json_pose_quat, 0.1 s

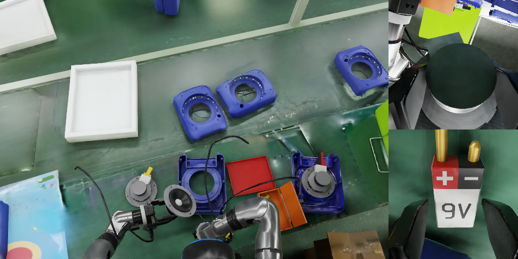R 177 0 18, 14 8 -99, -50 87 -1, 43. L 242 96 134, 20 -97 -13, 94 23 -26, 52. Camera 47 34 1167, 42 -2 -91, -6 -100 0
{"right": {"position": [0.177, 0.000, 0.018], "rotation": [0.079, -0.258, 0.963, 0.018], "gripper": 0.043}, "left": {"position": [0.242, 0.096, 0.134], "rotation": [0.451, 0.392, 0.643, -0.479], "gripper": 0.052}}

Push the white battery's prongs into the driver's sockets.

{"right": {"position": [0.177, -0.001, 0.032], "rotation": [0.079, -0.261, 0.962, 0.018], "gripper": 0.044}, "left": {"rotation": [0.451, 0.392, 0.643, -0.480], "gripper": 0.011}}
